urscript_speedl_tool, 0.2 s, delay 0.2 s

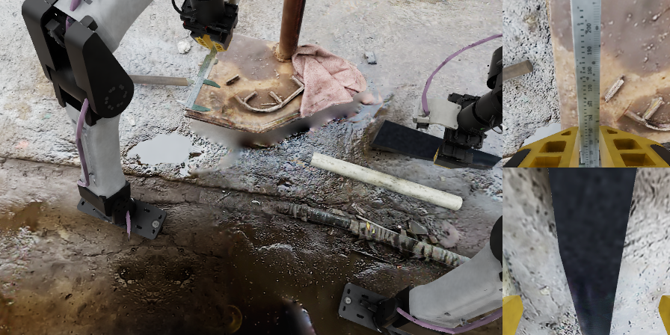R 420 613 248, 2 100 4, 31 -4 95, 94. L -77 518 416, 1 100 -3, 95 -2 -31, 13. Camera 708, 0 96 28, 100 1 0

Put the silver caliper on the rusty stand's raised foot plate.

speedl(in_tool([0.000, 0.000, 0.000, 0.00, 0.00, 0.00]), a=5) # right
rq_move(0) # right
speedl(in_tool([0.023, -0.004, 0.064, 0.02, -0.10, 0.01]), a=5) # left
rq_move(255) # left
